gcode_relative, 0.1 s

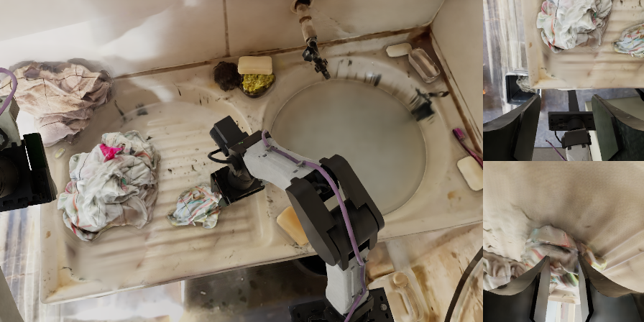R 310 -22 3, 5 19 -98, -96 -28 -10, 28. L 269 271 316, 49 -1 -87, -1 -100 1, 57. Camera -10 -13 946, 39 -7 -92, -19 -98 0

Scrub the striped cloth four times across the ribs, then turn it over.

T1 G91 G1 X-1.5 Y-0.4 Z0.1 A-0.1 B0.2 C0.0 S18.3
T2 G91 G1 X0.0 Y0.0 Z0.0 A0.0 B0.0 C0.0 S57.5
